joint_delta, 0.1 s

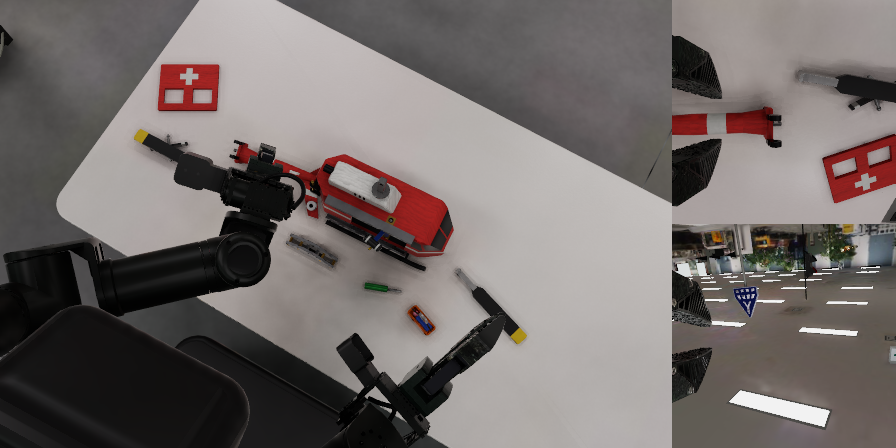R joints 12 -26 45 -102 42 59 -68, 373 -268 276, 87 -31 39, -38 8 92, 20. L joints -18 12 -49 -82 92 -61 72, 452 197 70, 38 34 -86, 89 13 44, 38. Camera 168 -121 1179, 23 13 -97, 49 -87 0

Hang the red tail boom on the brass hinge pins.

R500500500500500500500501 L490486511522509493490501
